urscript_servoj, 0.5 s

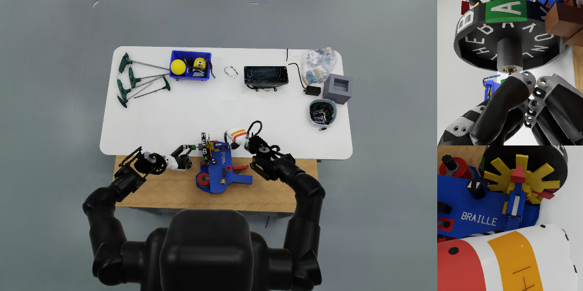R joints 61 -11 -7 52 -70 -4 -2, 465 -49 71, -24 60 -77, 94 33 -3, 15, tips -40 131 183, -44 171 202, -46 125 145, -65 132 133, -87 137 128. L joints -39 19 -25 -58 -41 27 29, 443 111 68, 82 -54 -20, -25 -2 -97, 21, tips 36 109 196, 39 166 208, 41 119 149, 61 124 139, 84 127 136. Camera 79 -25 1306, 29 1 -96, 4 -100 0
servoj([1.0704, -0.1836, -0.1296, 0.9007, -1.2291, -0.0745, -0.0390]) # right
rq_move(215) # right
set_thumb([-0.040, 0.131, 0.183]) # right
set_index([-0.044, 0.171, 0.202]) # right
set_middle([-0.046, 0.125, 0.145]) # right
set_ring([-0.065, 0.132, 0.133]) # right
set_little([-0.087, 0.137, 0.128]) # right
servoj([-0.6754, 0.3371, -0.4370, -1.0096, -0.7211, 0.4758, 0.5079]) # left
rq_move(202) # left
set_thumb([0.036, 0.109, 0.196]) # left
set_index([0.039, 0.166, 0.208]) # left
set_middle([0.041, 0.119, 0.149]) # left
set_ring([0.061, 0.124, 0.139]) # left
set_little([0.084, 0.127, 0.136]) # left

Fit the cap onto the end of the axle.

servoj([1.0708, -0.1845, -0.1296, 0.9002, -1.2293, -0.0750, -0.0397]) # right
rq_move(255) # right
set_index([-0.044, 0.170, 0.202]) # right
servoj([-0.7234, 0.3272, -0.3479, -1.0064, -0.8165, 0.4628, 0.4554]) # left
rq_move(255) # left
